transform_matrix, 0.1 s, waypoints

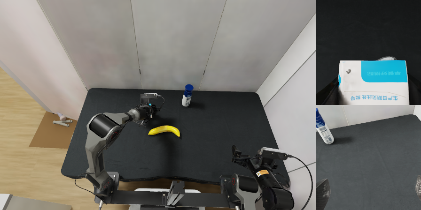R 115 -311 246, 85 -3 -52, -9 -99 -9, 100. L 411 142 86, 60 6 -80, 8 -100 -2, 62. Camera -139 47 940, 56 2 -83, 3 -100 -1
right matrix: 0.516 -0.095 0.852 0.115 -0.130 -0.991 -0.032 -0.311 0.847 -0.094 -0.523 0.246; gripper: 0.100
left matrix: 0.794 0.076 0.603 0.411 0.050 -0.997 0.060 0.142 0.606 -0.018 -0.795 0.086; gripper: 0.062

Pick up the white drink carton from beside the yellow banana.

right matrix: 0.516 -0.095 0.852 0.120 -0.129 -0.991 -0.032 -0.305 0.847 -0.094 -0.523 0.249; gripper: 0.081
left matrix: 0.795 0.069 0.603 0.408 0.046 -0.997 0.054 0.140 0.605 -0.016 -0.796 0.097; gripper: 0.057
